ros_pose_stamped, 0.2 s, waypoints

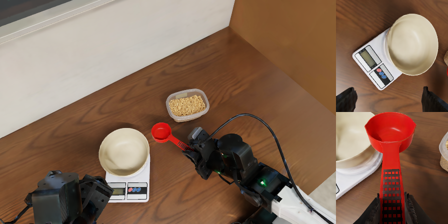R 291 -177 158, 77 30 -57, 33 -94 -5, 20. L 308 96 259, 50 -22 -84, 31 -86 41, 60. Camera 146 -7 792, 40 -27 -88, -55 -84 0
right_pose: {position: {x: 0.2909, y: -0.1774, z: 0.1583}, orientation: {x: -0.874, y: -0.137, z: -0.455, w: 0.099}}
right_gripper: {position: 0.0199}
left_pose: {position: {x: 0.3081, y: 0.0960, z: 0.2592}, orientation: {x: 0.935, y: 0.207, z: 0.232, w: 0.169}}
left_gripper: {position: 0.0605}

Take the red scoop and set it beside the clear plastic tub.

right_pose: {position: {x: 0.2988, y: -0.2197, z: 0.1621}, orientation: {x: -0.872, y: -0.082, z: -0.481, w: 0.048}}
right_gripper: {position: 0.0000}
left_pose: {position: {x: 0.3105, y: 0.1069, z: 0.2407}, orientation: {x: 0.943, y: 0.145, z: 0.253, w: 0.158}}
left_gripper: {position: 0.0612}
